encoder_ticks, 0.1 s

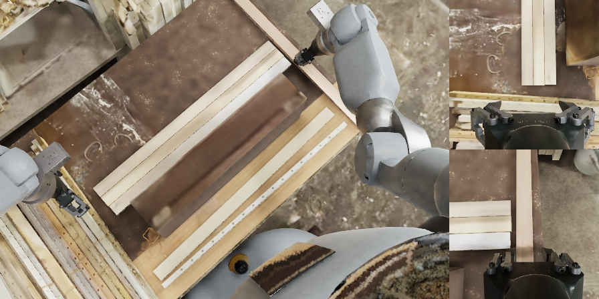R joints -45 80 62 43 -52 -32 -45, 495 -436 20, 31 5 -95, 13 -99 -1, 46. L joints -21 -65 130 -72 -74 8 20, 462 244 134, 2 -14 -99, -99 -16 0, 102. Camera 113 60 1246, 22 -14 -97, -54 -84 0
1541,2963,2753,2532,1458,1680,1539,46,1815,1304,3530,1223,1204,2137,2280,102

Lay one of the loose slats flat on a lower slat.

1574,2957,2750,2486,1456,1684,1559,45,1815,1304,3530,1223,1204,2137,2280,102
